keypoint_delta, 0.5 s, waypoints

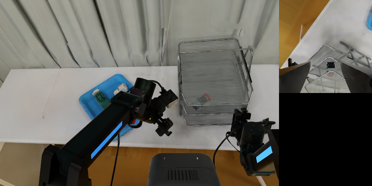R 265 812 465, 4 35 93, 3 -94 35, 38. L -13 712 406, 42 87 26, -53 0 85, 55. Camera 916, -11 80 60, 99 14 0

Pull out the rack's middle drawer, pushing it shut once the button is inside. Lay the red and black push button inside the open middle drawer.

R495488469491499500490508498 L500500500497500504502500496
